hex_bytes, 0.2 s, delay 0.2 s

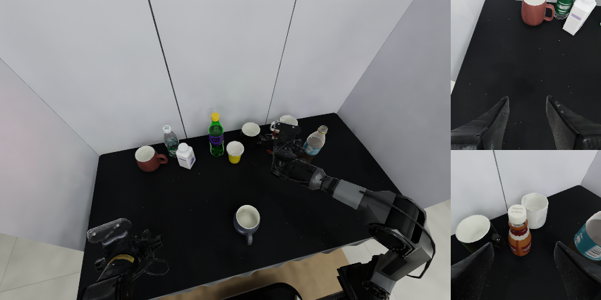R 210 575 441, 24 54 81, 96 -1 -28, 75. L -233 558 99, -22 80 56, 93 0 36, 45. Camera 758, 0 82 57, 100 0 0

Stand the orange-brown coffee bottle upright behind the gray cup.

80C7D282080B8208144238007B77ED82E8377FF8A3
